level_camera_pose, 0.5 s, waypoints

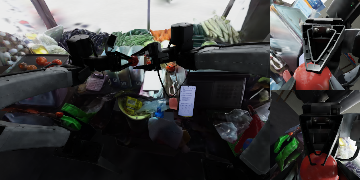R -19 283 379, -99 10 -9, -13 -68 72, 45. L -33 283 382, 98 10 15, 18 -71 -68, 33. Camera 651, -6 77 64, 100 7 0
R495571345401510491487432572045 L492571345598510515518429432033

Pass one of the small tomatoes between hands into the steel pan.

R495570346401510494489431572043 L491571346598510516518429432029
